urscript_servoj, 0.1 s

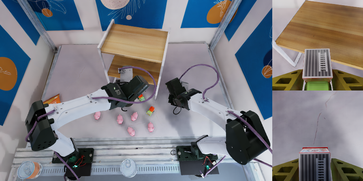R joints 26 76 41 -33 21 42, 276 -240 72, 46 -16 -87, -33 -94 0, 31. L joints -59 92 76 -39 -49 -46, 307 37 222, 84 7 -54, 6 -100 -4, 31. Camera -110 -11 850, 50 0 -87, -2 -100 -1
servoj([0.4500, 1.3305, 0.7153, -0.5759, 0.3620, 0.7302]) # right
rq_move(169) # right
servoj([-1.0325, 1.6109, 1.3288, -0.6771, -0.8613, -0.7986]) # left
rq_move(169) # left

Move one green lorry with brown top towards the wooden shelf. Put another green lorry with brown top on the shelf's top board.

servoj([0.4965, 1.3392, 0.7299, -0.6122, 0.3854, 0.7870]) # right
rq_move(185) # right
servoj([-1.0022, 1.5339, 1.4613, -0.7859, -0.7749, -0.6631]) # left
rq_move(184) # left
